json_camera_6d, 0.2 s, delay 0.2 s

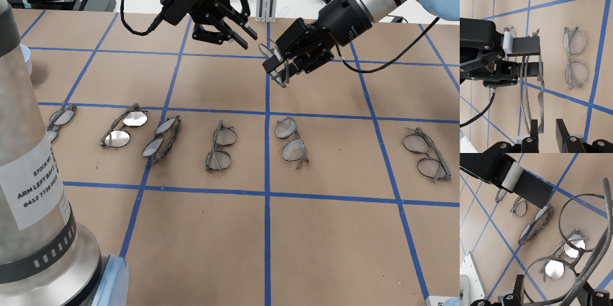R 84 -149 691, -75 53 40, 54 12 83, 53. L 33 -219 721, 73 50 47, -68 55 48, 20. Camera 572, 1 -70 -72
{"right": {"position": [0.084, -0.149, 0.691], "rotation": [-0.388, -0.842, 0.376, 0.538, 0.124, 0.834], "gripper": 0.053}, "left": {"position": [0.033, -0.219, 0.721], "rotation": [0.021, 0.671, -0.741, -0.682, 0.552, 0.480], "gripper": 0.020}}

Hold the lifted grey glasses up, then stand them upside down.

{"right": {"position": [0.084, -0.149, 0.690], "rotation": [-0.388, -0.841, 0.376, 0.538, 0.125, 0.834], "gripper": 0.012}, "left": {"position": [0.062, -0.201, 0.736], "rotation": [0.021, 0.677, -0.736, -0.679, 0.550, 0.486], "gripper": 0.018}}
